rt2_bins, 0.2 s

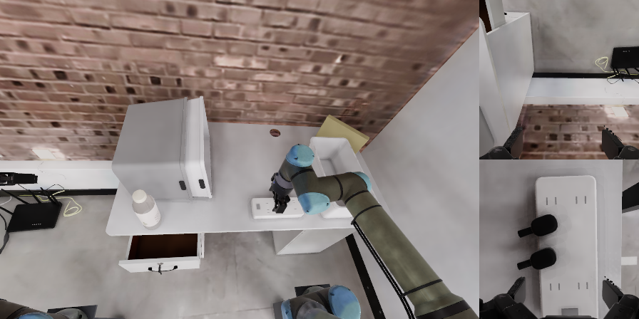R 368 -280 67, 1 1 -100, -100 5 -1, 87. L 377 533 228, 49 0 -87, -1 100 -1, 88. Camera 0 -4 850, 58 -16 -80, -9 -99 13

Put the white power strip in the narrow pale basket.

0 128 127 129 129 128 127 0 128 128 128 128 128 128 0
